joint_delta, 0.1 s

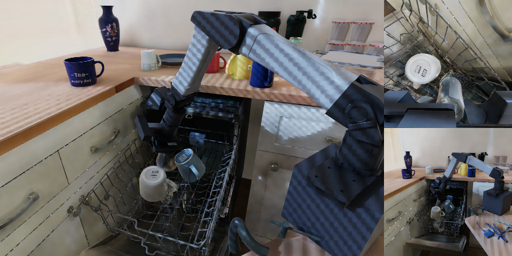R joints 12 159 98 -5 -9 -69, 516 96 -203, 36 23 -90, 93 -17 33, 64. Camera -104 424 261, 72 -50 -47, -57 -82 0

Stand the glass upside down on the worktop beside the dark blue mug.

R502467487498505500459
